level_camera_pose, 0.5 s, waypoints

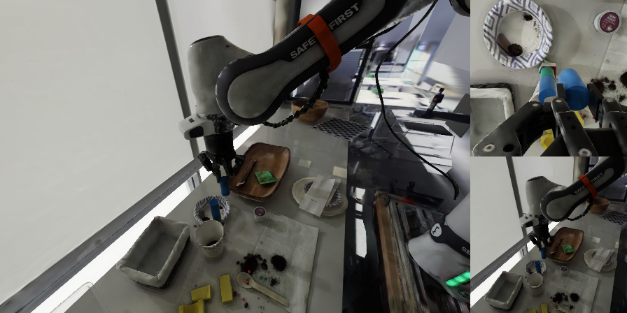R -52 330 373, 0 100 0, 95 -1 -31, 29. Camera 579, -3 56 83, 100 6 0
R487583343500600500595499469029

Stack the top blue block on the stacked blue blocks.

R479581337500600500594500467000
